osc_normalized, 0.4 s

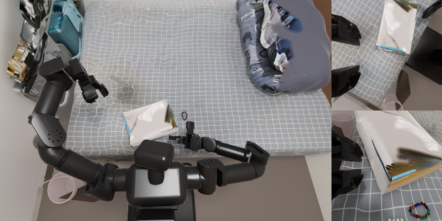R 274 -93 123, 32 52 -79, 4 -84 -54, 18. L 425 325 484, -10 -3 -99, -49 87 2, 50. Camera 7 -39 1360, 36 -1 -93, -2 -100 0

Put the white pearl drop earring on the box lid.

[0.129, -0.248, 0.059, -0.229, 0.026, 0.049, 0.56, 0.000, 0.000, 0.000, 0.000, 0.000, 0.000, -0.22]
